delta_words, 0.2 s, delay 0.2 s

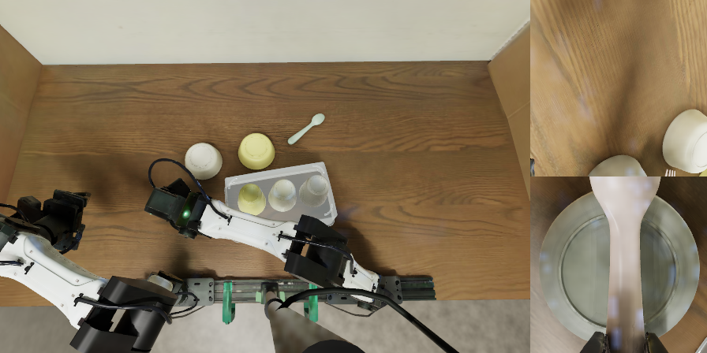R -187 812 168, -21 95 24, 75 0 66, 16. L -425 699 150, 0 84 54, 30 -51 80, 78. Camera 910, 0 95 32, 100 0 0

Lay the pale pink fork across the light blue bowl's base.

R away 2 tipaway 1 close 16 L left 10 up 4 near 11 tipnear 2 ccw 2 tipleft 1 open 1
